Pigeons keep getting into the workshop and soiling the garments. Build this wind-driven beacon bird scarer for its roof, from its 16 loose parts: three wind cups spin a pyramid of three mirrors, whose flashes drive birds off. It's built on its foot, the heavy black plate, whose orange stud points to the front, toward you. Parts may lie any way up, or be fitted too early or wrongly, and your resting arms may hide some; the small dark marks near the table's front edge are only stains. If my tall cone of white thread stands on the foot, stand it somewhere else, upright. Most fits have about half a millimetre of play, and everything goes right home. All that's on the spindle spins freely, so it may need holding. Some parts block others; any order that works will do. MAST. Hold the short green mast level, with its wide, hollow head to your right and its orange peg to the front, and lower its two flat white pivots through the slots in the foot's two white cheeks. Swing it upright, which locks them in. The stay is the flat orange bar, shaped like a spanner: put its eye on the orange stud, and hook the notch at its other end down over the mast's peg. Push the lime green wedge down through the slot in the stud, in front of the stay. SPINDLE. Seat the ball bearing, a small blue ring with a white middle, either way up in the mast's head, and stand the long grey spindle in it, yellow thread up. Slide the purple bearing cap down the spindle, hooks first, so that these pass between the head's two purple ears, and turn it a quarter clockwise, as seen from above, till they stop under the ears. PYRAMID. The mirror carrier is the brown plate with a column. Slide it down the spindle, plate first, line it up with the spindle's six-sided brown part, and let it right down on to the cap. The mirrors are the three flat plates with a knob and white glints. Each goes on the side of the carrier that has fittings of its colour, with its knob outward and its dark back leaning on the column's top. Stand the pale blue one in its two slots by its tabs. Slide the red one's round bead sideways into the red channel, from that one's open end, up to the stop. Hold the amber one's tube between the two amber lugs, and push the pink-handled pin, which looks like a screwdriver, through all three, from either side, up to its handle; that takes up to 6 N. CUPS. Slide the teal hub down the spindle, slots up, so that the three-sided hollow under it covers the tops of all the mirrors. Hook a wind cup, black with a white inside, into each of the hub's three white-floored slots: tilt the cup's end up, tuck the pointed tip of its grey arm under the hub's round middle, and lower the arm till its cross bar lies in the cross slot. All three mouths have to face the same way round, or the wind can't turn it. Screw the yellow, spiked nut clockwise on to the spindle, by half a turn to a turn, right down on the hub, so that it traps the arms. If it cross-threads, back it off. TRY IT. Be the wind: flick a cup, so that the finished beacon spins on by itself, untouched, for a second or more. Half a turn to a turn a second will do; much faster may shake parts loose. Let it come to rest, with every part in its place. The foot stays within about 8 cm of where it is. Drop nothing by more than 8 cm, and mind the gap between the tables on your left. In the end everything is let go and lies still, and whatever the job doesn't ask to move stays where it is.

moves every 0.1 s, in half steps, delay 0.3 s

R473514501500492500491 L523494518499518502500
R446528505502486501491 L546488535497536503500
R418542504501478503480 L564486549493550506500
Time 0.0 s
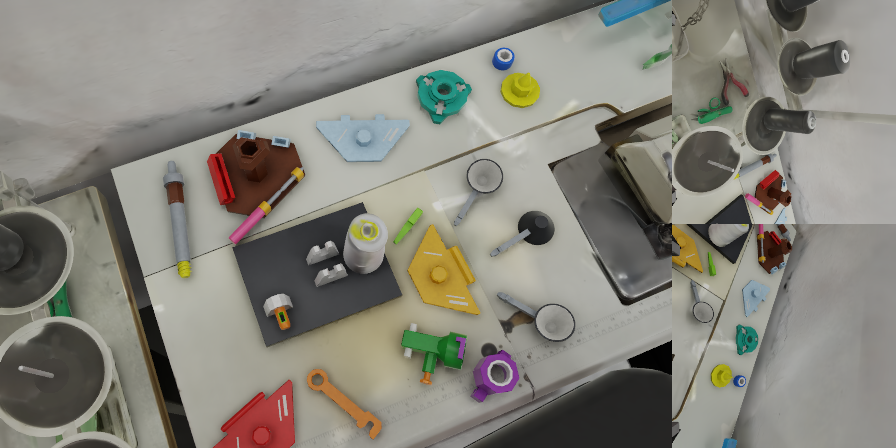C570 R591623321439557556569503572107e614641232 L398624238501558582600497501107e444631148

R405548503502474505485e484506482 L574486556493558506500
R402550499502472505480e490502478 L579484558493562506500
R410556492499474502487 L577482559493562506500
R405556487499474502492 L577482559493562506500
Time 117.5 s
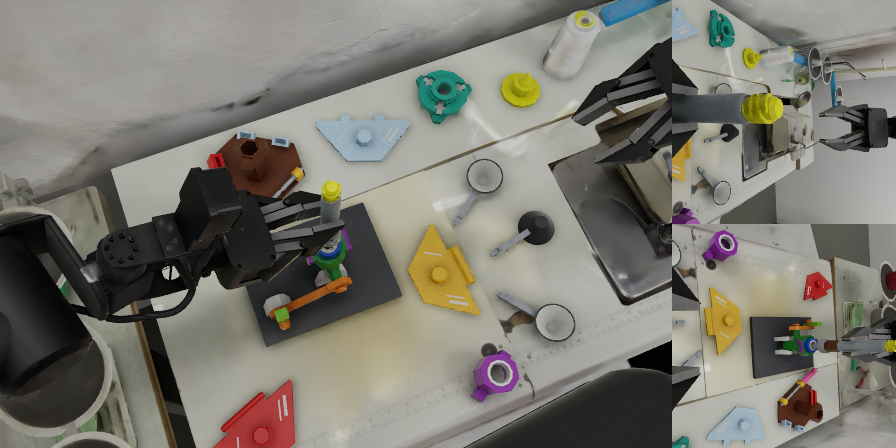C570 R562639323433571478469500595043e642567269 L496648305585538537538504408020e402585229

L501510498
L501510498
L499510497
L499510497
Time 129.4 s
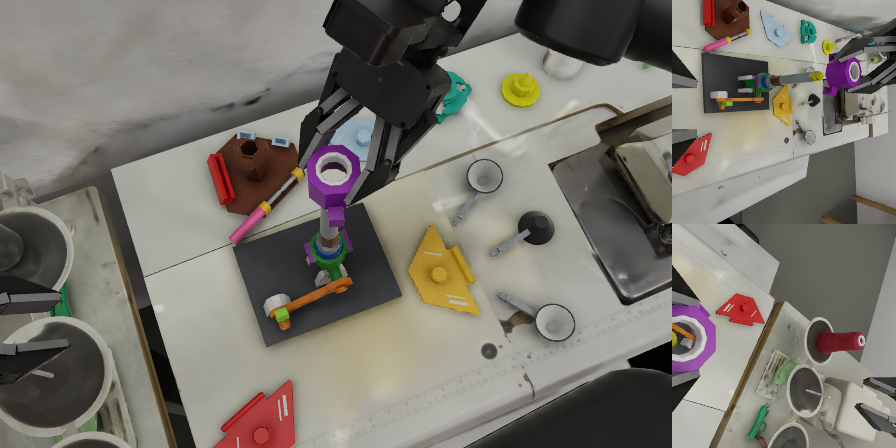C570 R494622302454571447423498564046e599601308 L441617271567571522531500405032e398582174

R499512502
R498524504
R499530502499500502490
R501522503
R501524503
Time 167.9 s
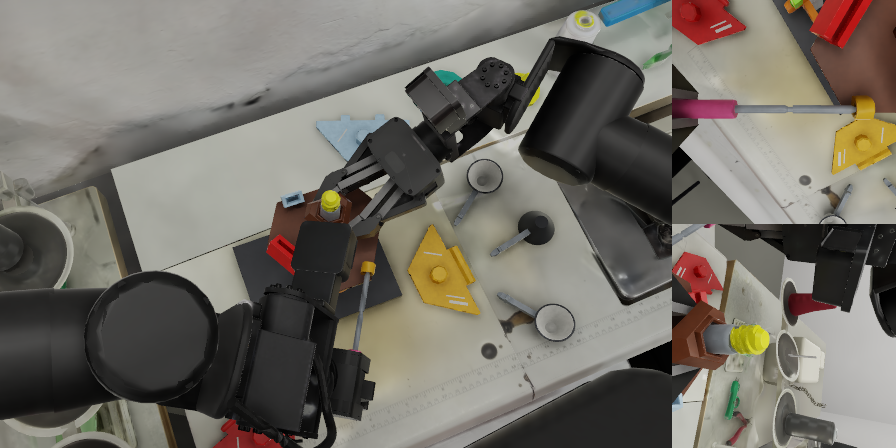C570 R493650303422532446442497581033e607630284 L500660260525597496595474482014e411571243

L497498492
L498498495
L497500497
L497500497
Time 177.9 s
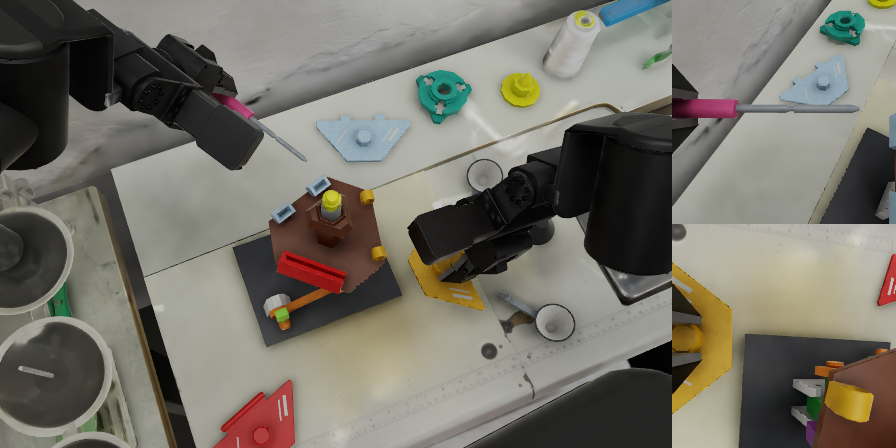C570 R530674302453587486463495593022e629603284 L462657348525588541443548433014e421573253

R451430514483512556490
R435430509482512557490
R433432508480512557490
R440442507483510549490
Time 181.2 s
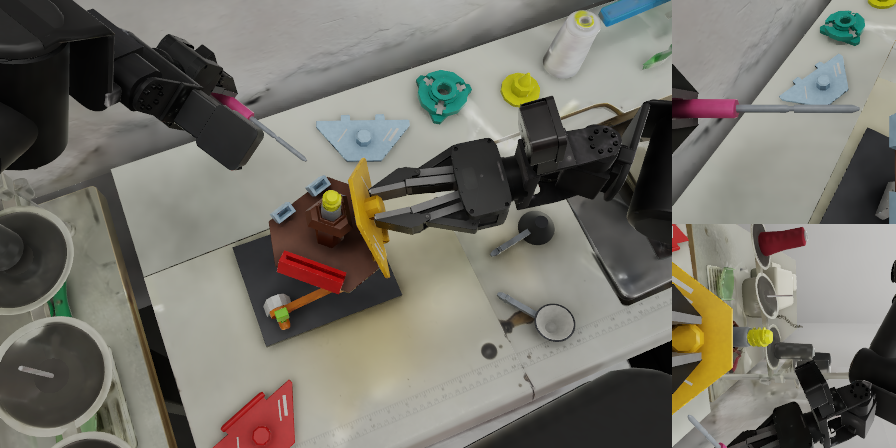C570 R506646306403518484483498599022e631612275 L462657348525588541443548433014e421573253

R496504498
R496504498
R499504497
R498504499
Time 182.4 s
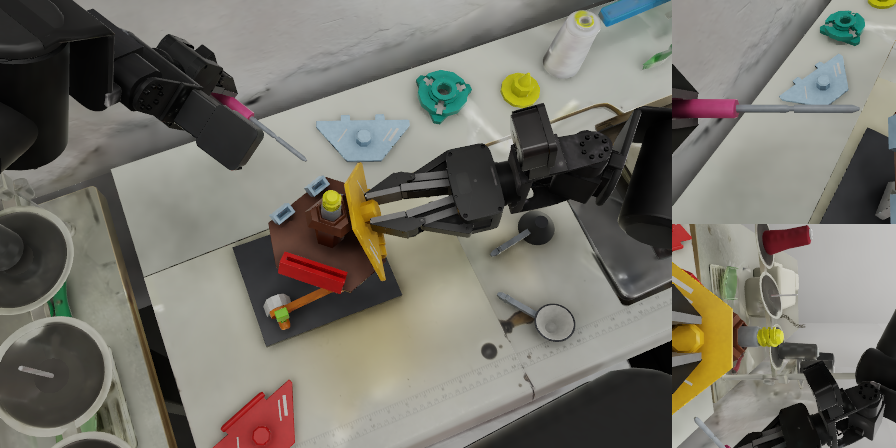C570 R505649306403518484483498599022e630614275 L462657348525588541443548433014e421573253

hold
hold
hold
R497500503499484502490 L503500499
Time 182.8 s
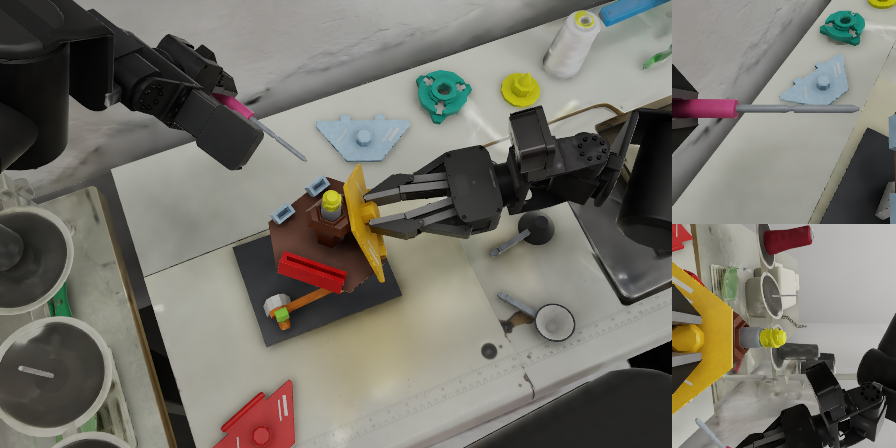C570 R505649306403518483483498598022e629616276 L462657348525588541443548433014e421573253

R497498507500470500490 L506500496
R492498523503462499490 L509500493
R492498525503454499490 L510502491
R486498527503450499490 L512502492
R484498528503450499490 L513502490
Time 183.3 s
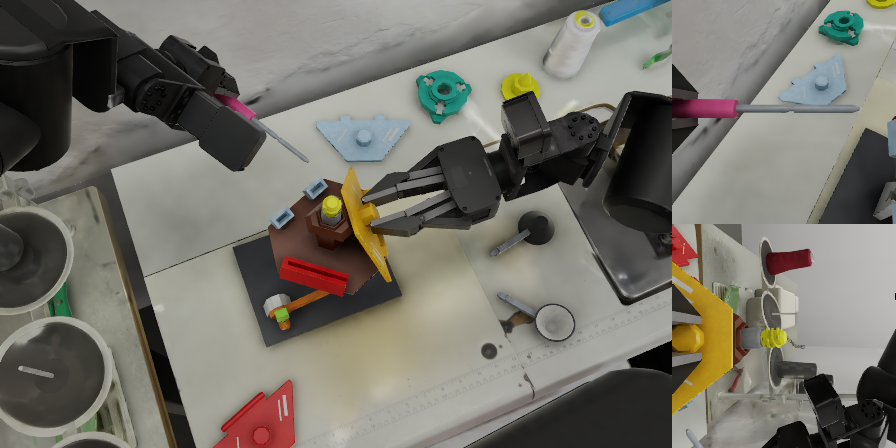C570 R505649307410518460459498591022e620620281 L464657347525588541443548433014e421573253

R483498525503456499490 L510502491
R483498519503464499490 L508502492
R487498514502476501490 L504502495
R491498511500484500490
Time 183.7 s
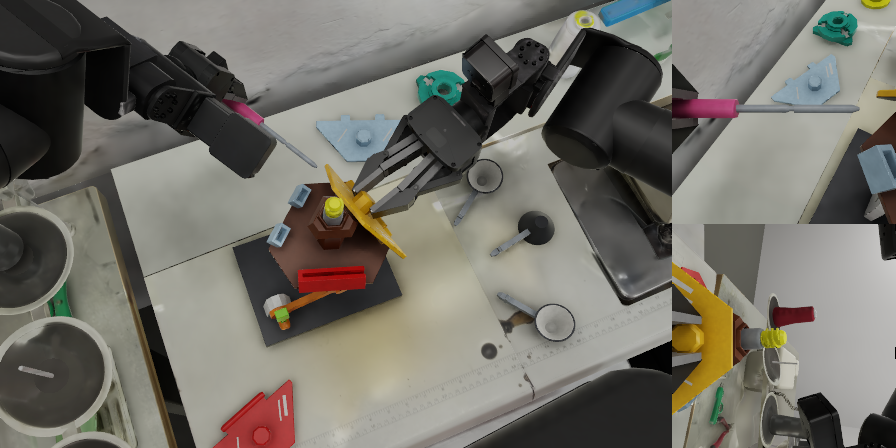C570 R503649310430519431430497571022e605626290 L466657345525588541443548434014e420572253

R496500505501492498490
R497500503
hold
hold
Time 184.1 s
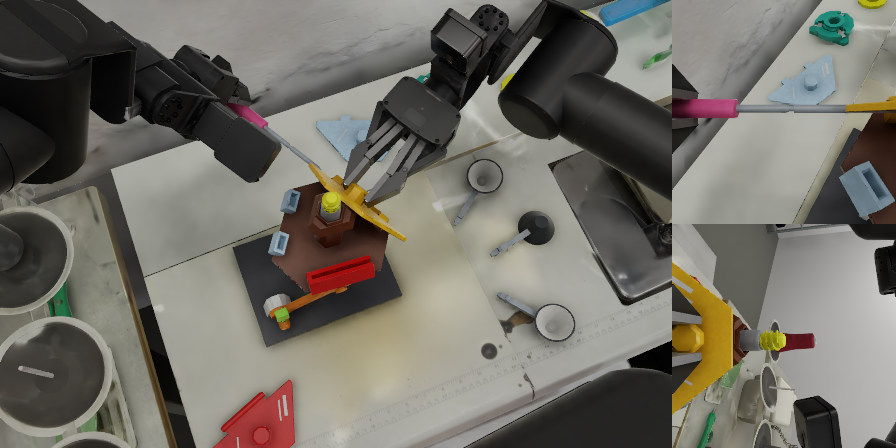C570 R501649312437519425423497564022e596627294 L466657345525588541443548434014e420572253

hold
L503500499498502499490
L503500497
L503500497
L506500496
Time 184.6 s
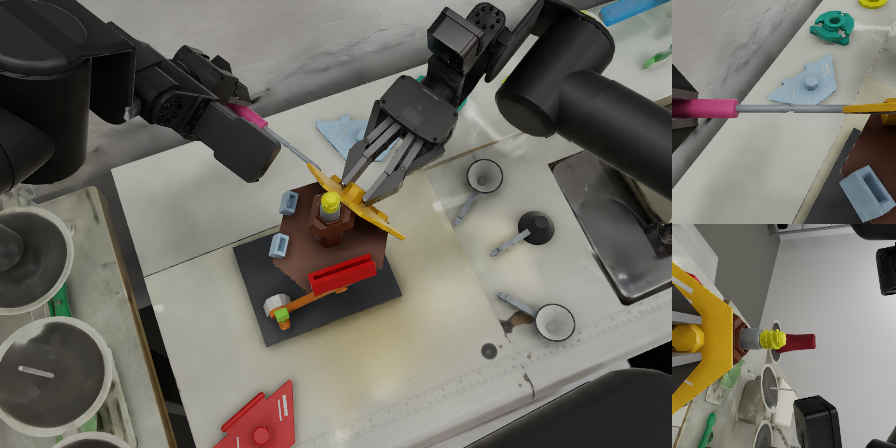C570 R501649312437519425423497563022e596627294 L467657345526588541443548434014e420572253

L506500496
L506500496
L506500496
L506500496
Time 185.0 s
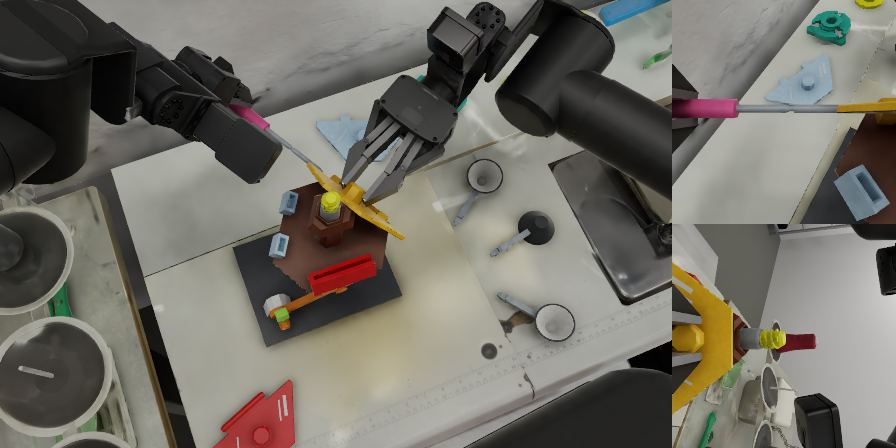C570 R501649312437519425423497564022e596627294 L467657344526588540442548434014e420572253

L505498498
L505498498500502500490
L503498497
L506500496
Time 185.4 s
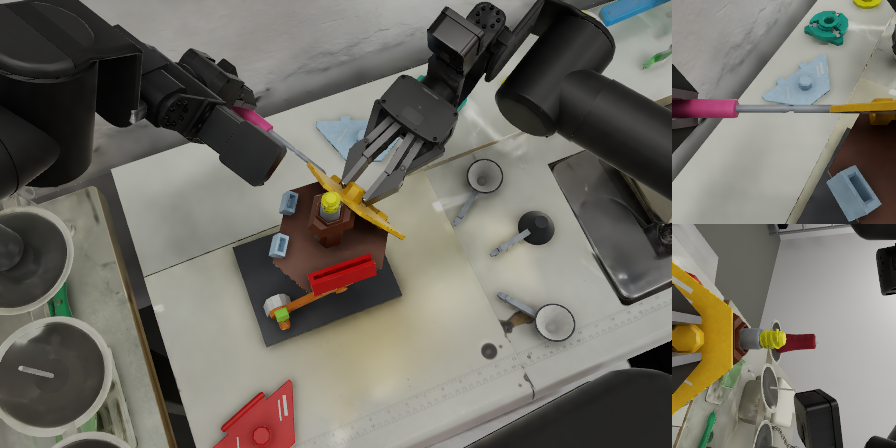C570 R501649312437519425423497564022e596627294 L468657344526588540442548434014e420572253

L506500496
L504500495
L503500497
L503500497
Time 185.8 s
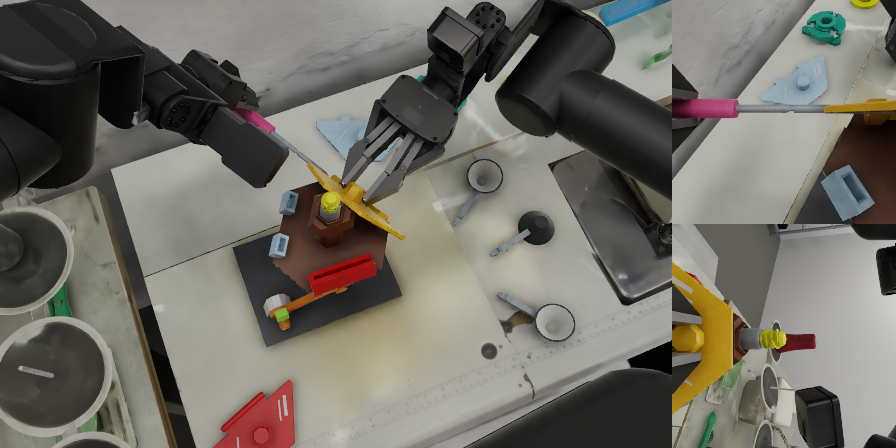C570 R501649312437520425423497564022e596627294 L469657343526588540442548434014e420572253

L506500496
L506500496
L503500497
L503500497
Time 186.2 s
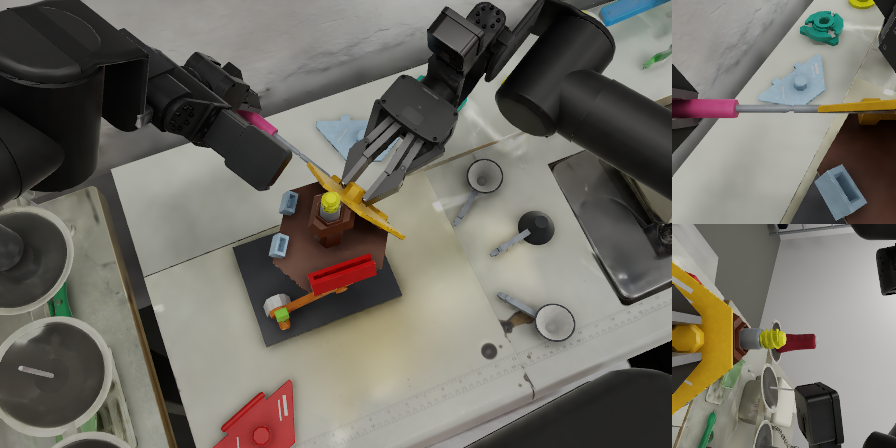C570 R501649312437520425423497564022e596627294 L470657342526588540442548434014e420572252

L503500497
L504500495
L504500495
L506500496
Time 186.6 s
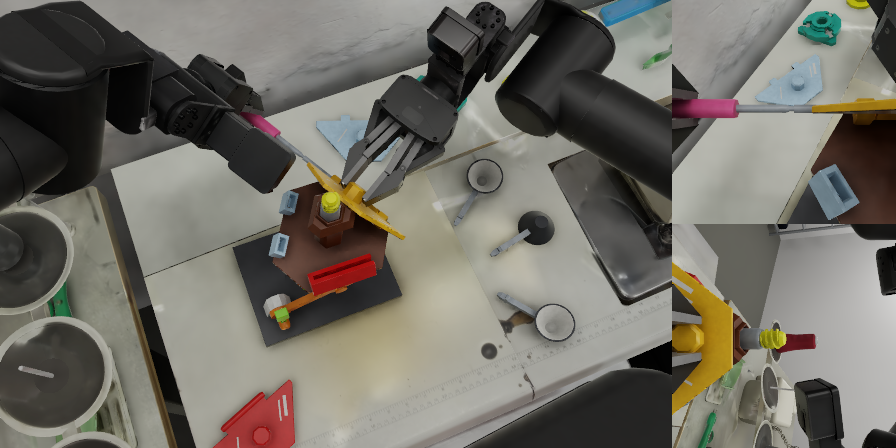C570 R501649312437520425423497564022e596627294 L471657342526588540442548434014e420571252

L506500496
L507500494
L507502494
L507502494
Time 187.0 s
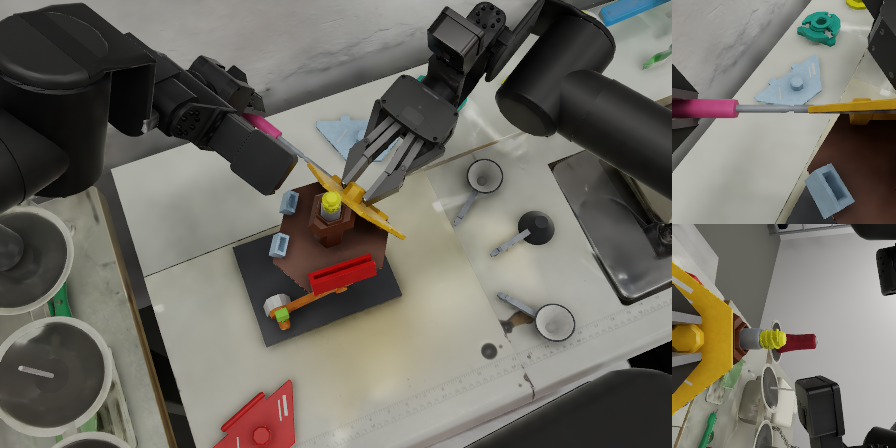C570 R501649312437520425423497564022e596627294 L471657342526588541442548434014e419571252

L509502493
L509502493
L506502496
L504502495
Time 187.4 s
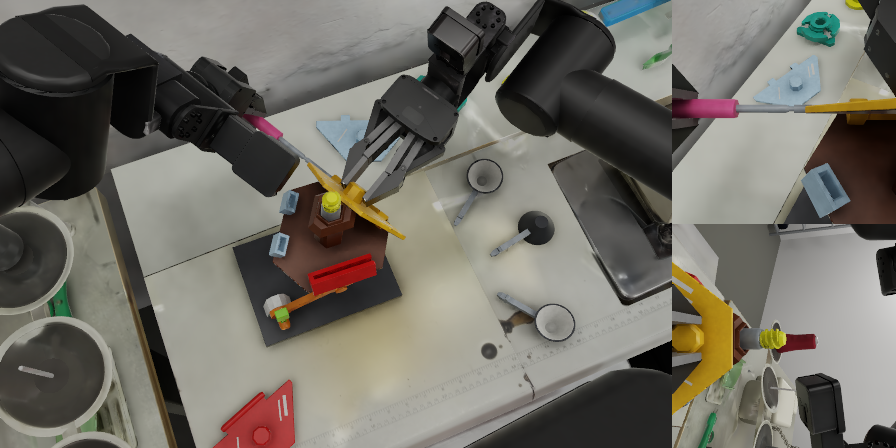C570 R501649312437520425423497564022e596627294 L472657341526588541442548434014e419571252

L504502495
L507502494
L504500495
L507502494
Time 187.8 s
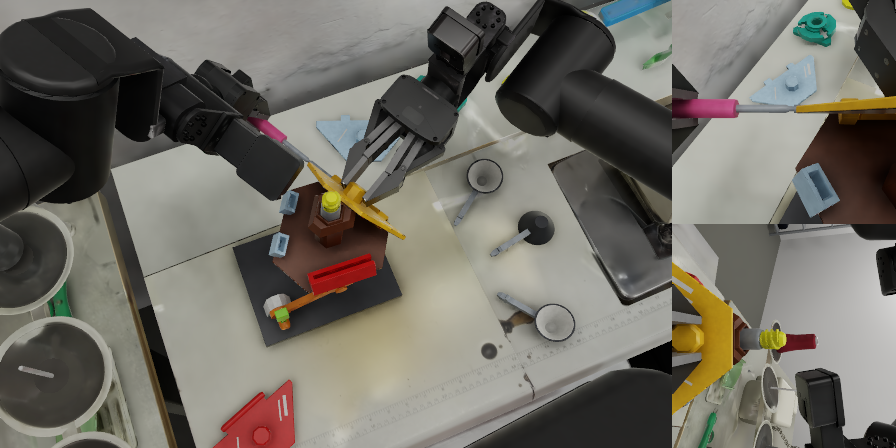C570 R501649312437520425423497564022e596627294 L473657340526588541442548434014e419571252

L506502496
L507502494
L507502494
L508502492
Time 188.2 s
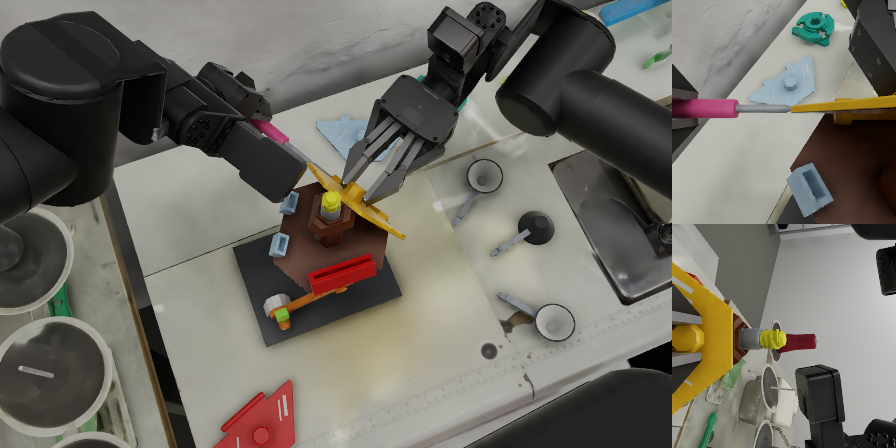C570 R501649312437520425423497564022e596627294 L473657340526588541442548434014e419571252

L510502491
L512502492
L513502490
L515502491
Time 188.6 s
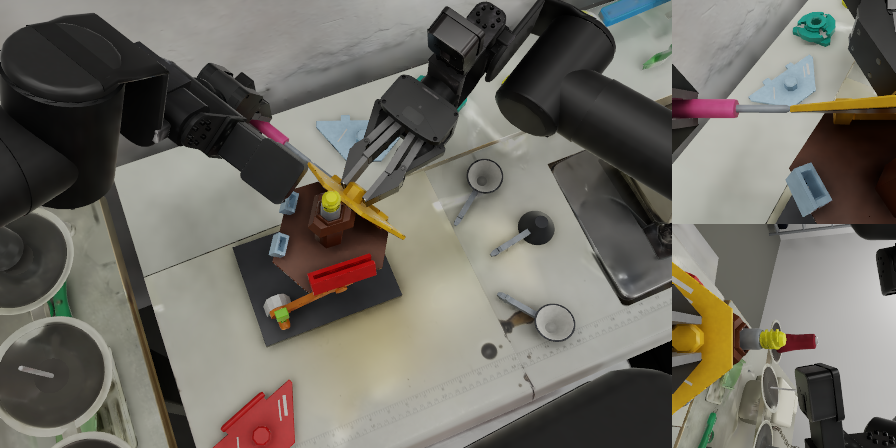C570 R501649312437520425423497564022e596627294 L473657340525588541442548434014e419570252

L516502489
L516502489
L518502488497504497490
L519504486497504497490
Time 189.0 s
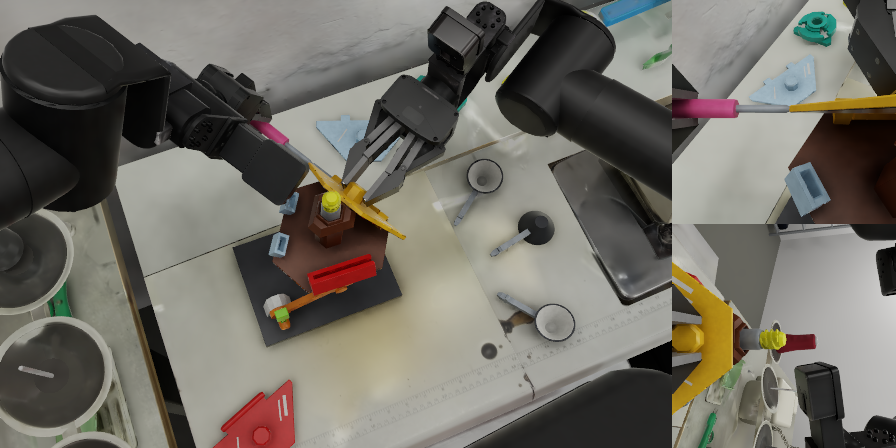C570 R501649312437520425423497563022e596627294 L473657339525588542443548433014e419570251

L521504487497504497490
L522502485497506497490
L522502485497506497490
L524504484497506497490
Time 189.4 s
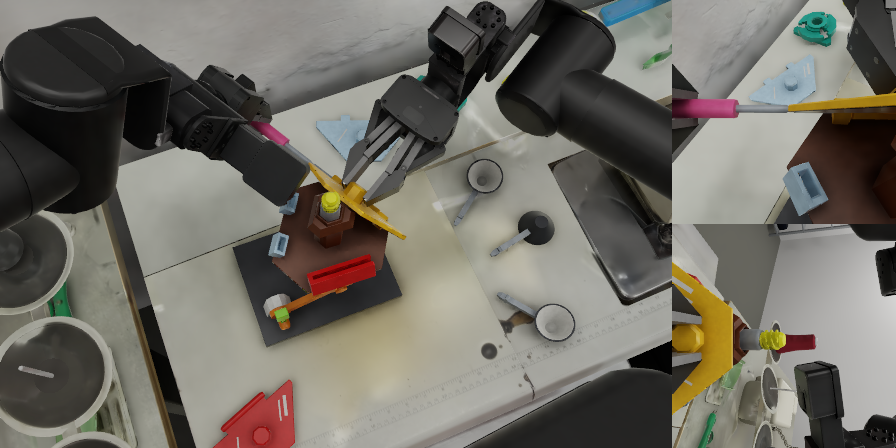C570 R501649312437519424423497563022e596627294 L473657339525588542443548433014e419570251

L521502487
L511502494
L509502493
L509502493
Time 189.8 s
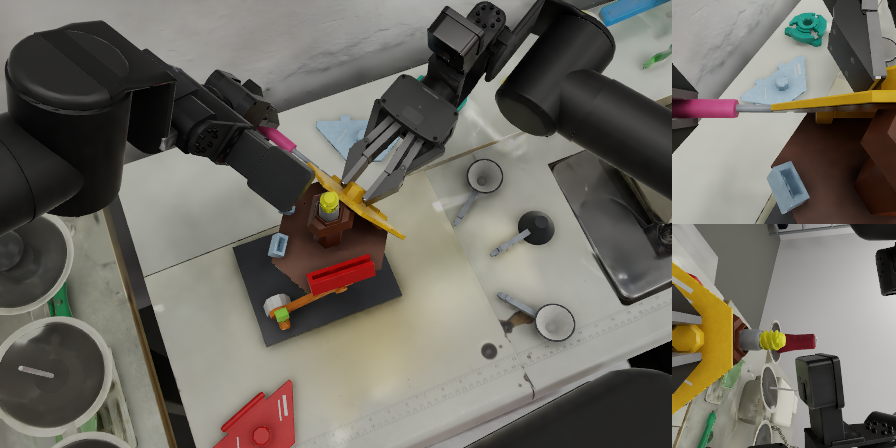C570 R501649312437519425423497563022e596627294 L476657337527588540442548434014e419570251

L509502493
L512502492
L512502492
L512502492
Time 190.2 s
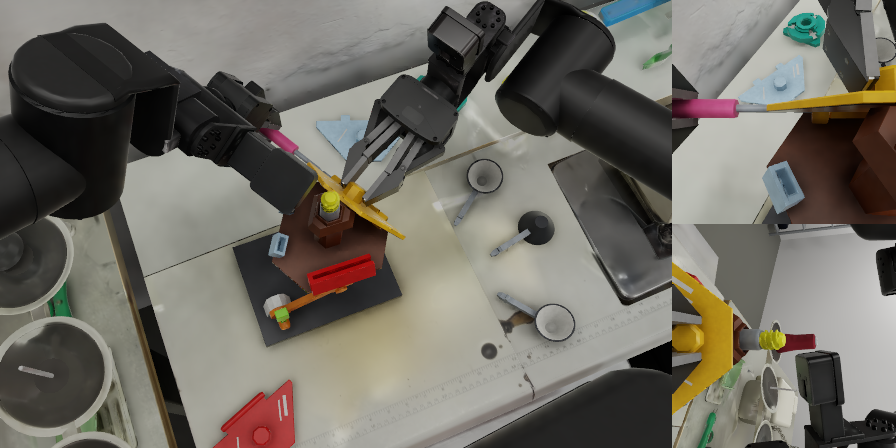C570 R501649312437520425423497563022e596627294 L476657337526588540442548434014e419570251

L513502490
L513502490
L515502491
L513502490
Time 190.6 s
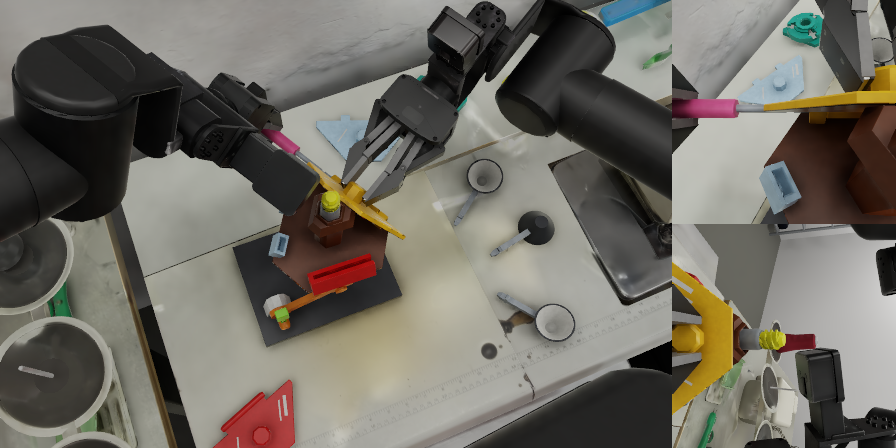C570 R501649312437520425423497564022e596627294 L476657337526588541442548434014e419570251

L514502488
L516502489
L513502490
L512502492
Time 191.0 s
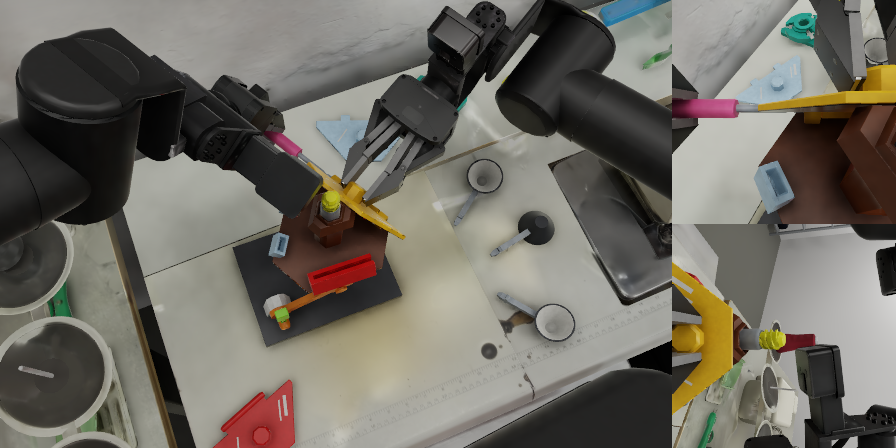C570 R501649312437520425423497564022e596627294 L477657336526587541442548434014e419570251

L513502490
L513502490
L514502488
L516502489
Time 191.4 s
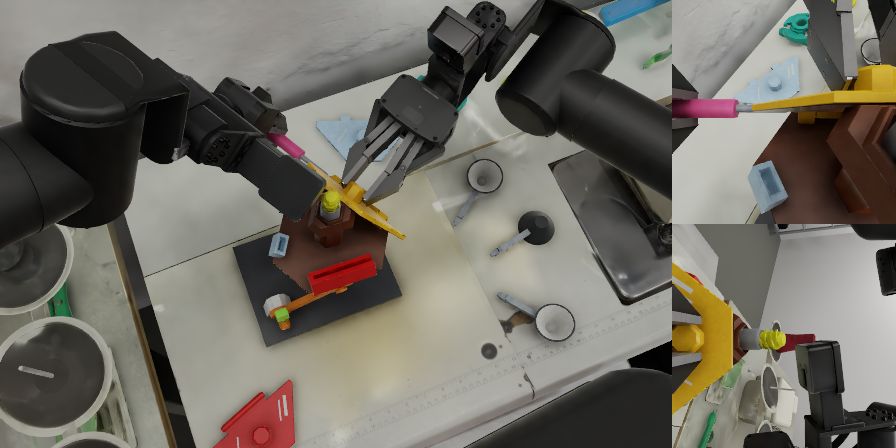C570 R501649312437520425423497564022e596627294 L478658335526587541442548434014e419570251

L516502489
L513502490
L513502490
L513502490
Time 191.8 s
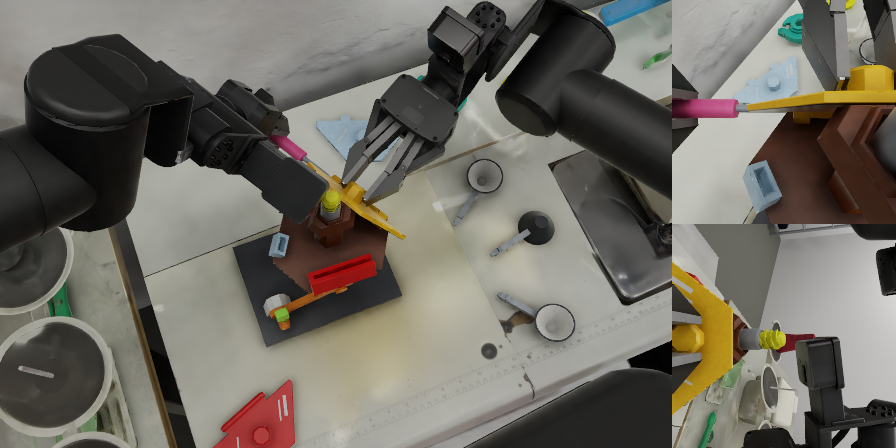C570 R501649312437520425423497564022e596627294 L479658335526587541442548434014e419570251

L513502490
L513502490
L513502490
L513502490
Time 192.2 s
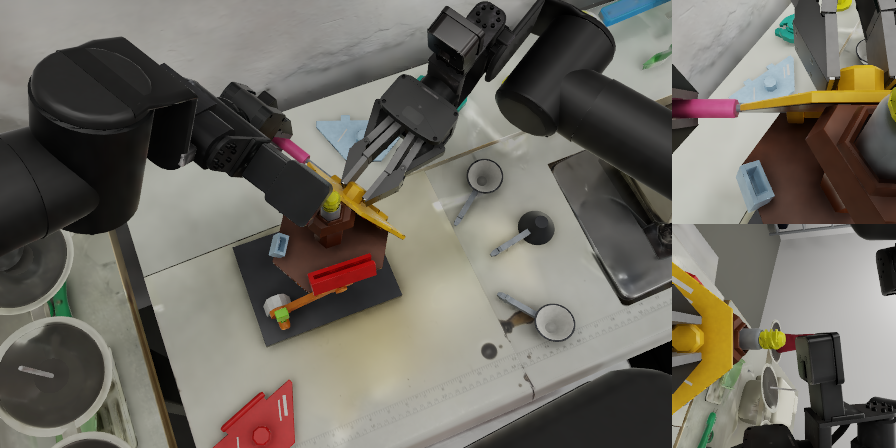C570 R501649312437520425423497564022e596627294 L479658334526587541442548434014e419570251

L513502490
L513502490
L513502490
L514502488
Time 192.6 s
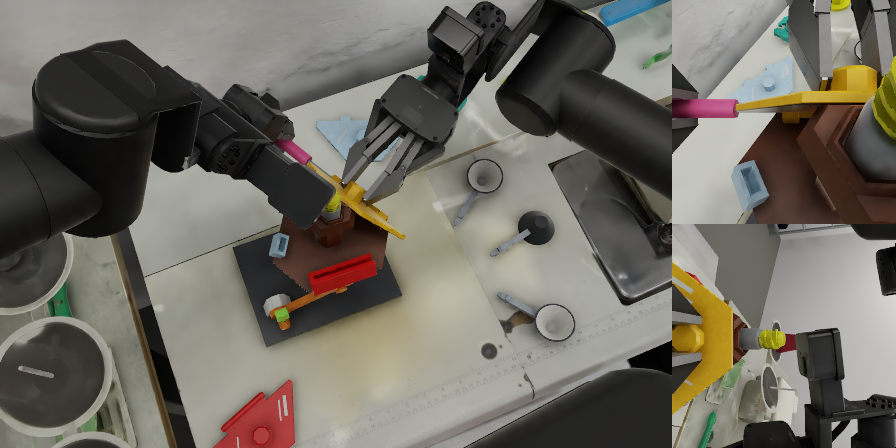C570 R501649312437520425423497564022e596627294 L480658334526587541442548434014e419570251

L514502488
L513502490
L513502490
L512500492
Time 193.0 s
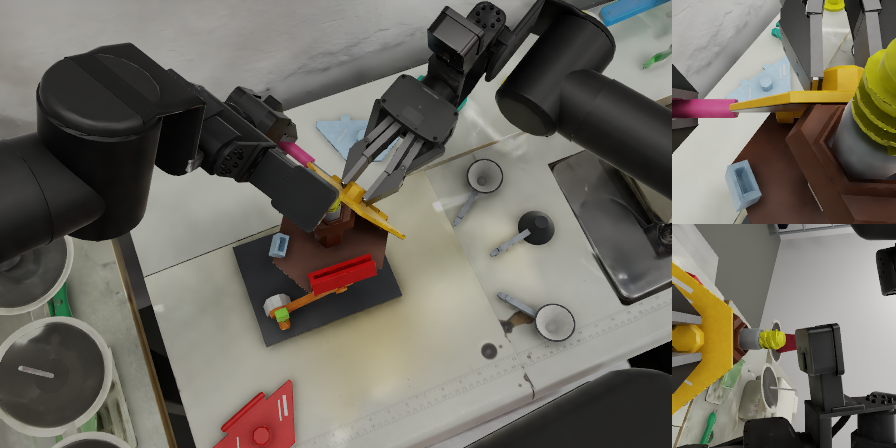C570 R501649312437520425423497564022e596627294 L481658333526587541442548434014e419569251

L513502490
L513502490
L516502489
L516502489
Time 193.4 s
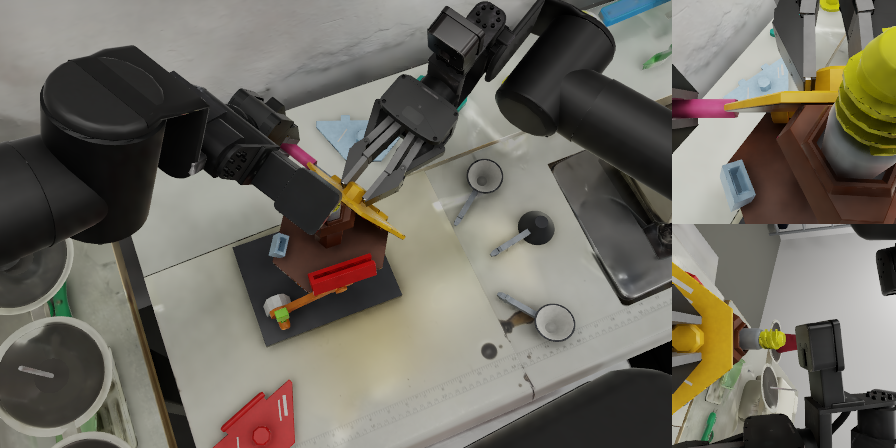C570 R501649312437520425423497564022e596627294 L481658332526587541442548434014e419569251

L516502489
L514502488
L513502490
L516502489
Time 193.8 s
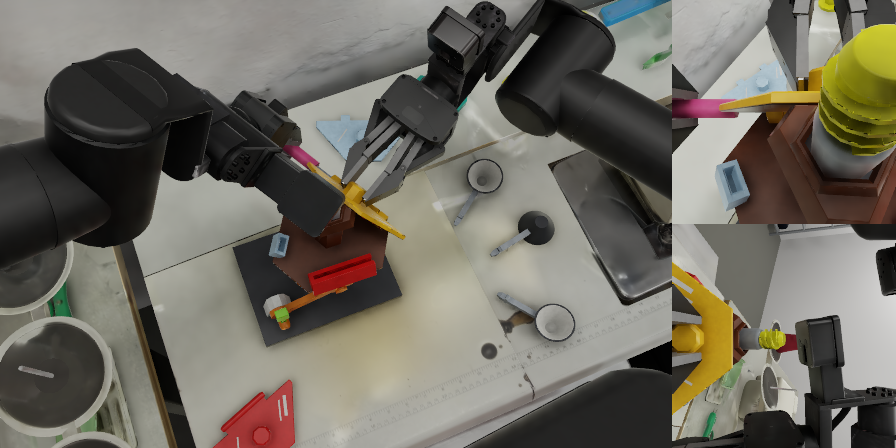C570 R501649312437520425423497564022e596627294 L482658332526587541442548434014e419569251

L513502490
L513502490
L513502490
L514502488
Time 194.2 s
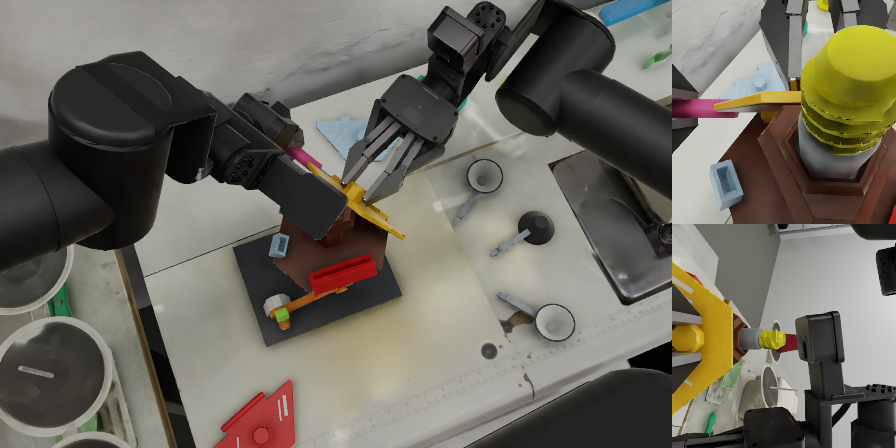C570 R501649312437520425423497564022e596627294 L483658331526587541442548434014e419569251

L514502488
L513502490
L513502490
L513502490
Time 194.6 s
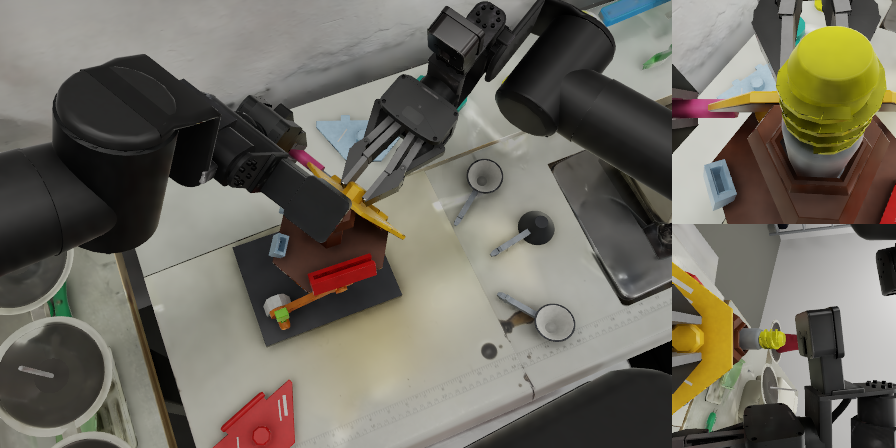C570 R501649312437520425423497564022e596627294 L484658330526587541442548434014e419569251

L516502489
L516502487
L519502486
L519502486
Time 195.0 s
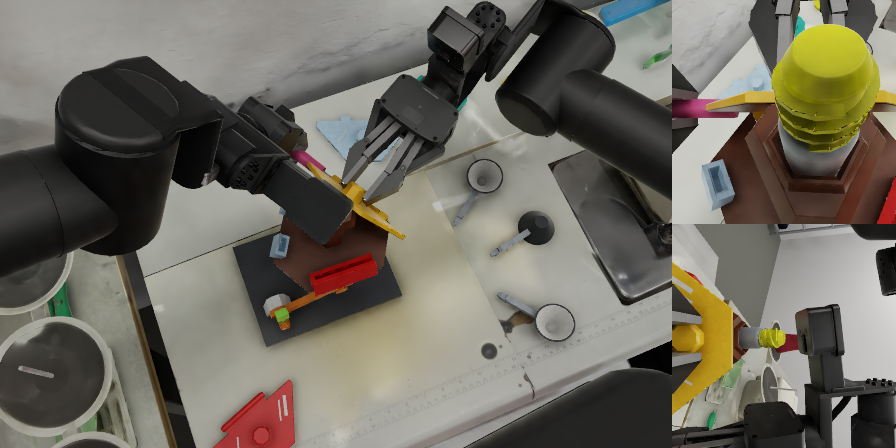C570 R501649312437520425423497563022e596627294 L484658330526587541443548434014e419569251

L519502486
L522502485
L522502484
L523504482
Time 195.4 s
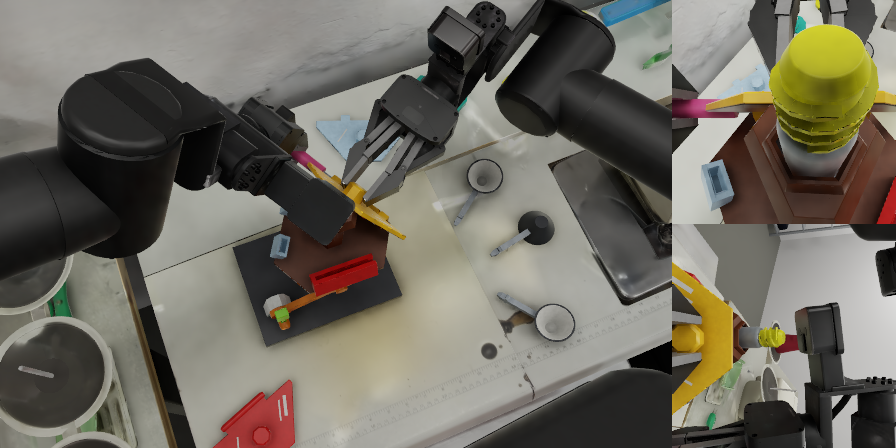C570 R501649312437519425423497563022e596627294 L484658330525587541443548434014e419569251

L525504482
L516502489
L512502492
L512502492
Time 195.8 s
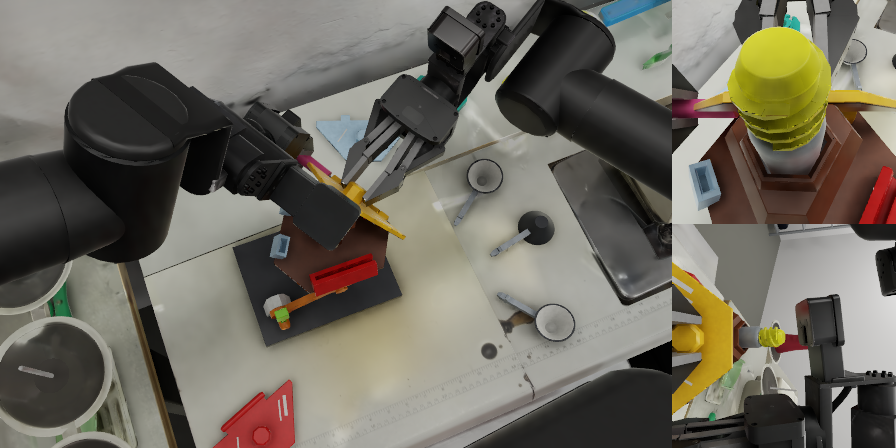C570 R501649312437520425423497564022e596627294 L486658328527587541442548434014e419569251

L510502491
L510502491
L512502492
L512502492
